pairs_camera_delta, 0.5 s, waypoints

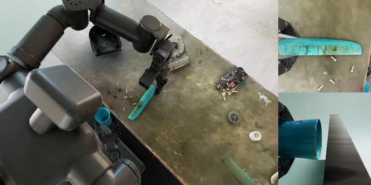R -191 124 1020, -33 -88 35, 94 -31 12, 67. L 60 -13 897, -12 54 83, -83 -51 21, 38. Camera 845, 0 -36 -93

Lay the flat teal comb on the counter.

R: position x=+6 y=-11 z=+4 rotation rx=+0.0 ry=-0.1 rz=-0.1 grip=-41 | L: position x=-27 y=-17 z=+7 rotation rx=+1.2 ry=-1.1 rz=-3.9 grip=-38
